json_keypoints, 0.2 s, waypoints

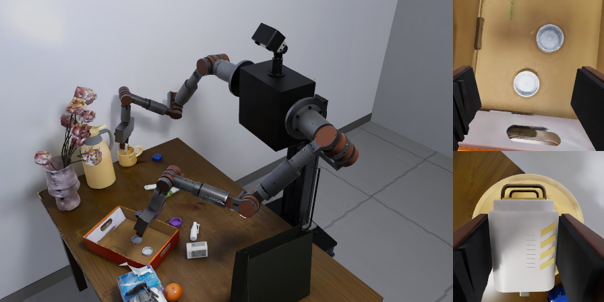R 588 -617 115, 14 -13 -98, -69 -72 0, 34. L 740 53 143, 25 -33 -91, -81 -59 -1, 57. Base. Head 0 50. Camera 1062 1205 1307, -43 -70 -56, -85 53 0
{"right": {"points": [570.6, -601.0, 233.2, 606.4, -597.2, 115.6, 569.2, -636.1, 115.4]}, "left": {"points": [710.1, 92.1, 252.2, 709.2, 30.4, 142.3, 771.3, 75.7, 143.3]}, "base": [0.0, 0.0, 0.000], "head": [0.000, 0.871]}

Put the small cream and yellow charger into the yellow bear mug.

{"right": {"points": [572.4, -601.7, 211.6, 604.5, -599.2, 93.4, 571.1, -634.1, 93.5]}, "left": {"points": [712.1, 91.8, 252.5, 710.4, 30.5, 142.5, 771.9, 75.5, 142.9]}, "base": [0.0, 0.0, -0.001], "head": [0.000, 0.867]}
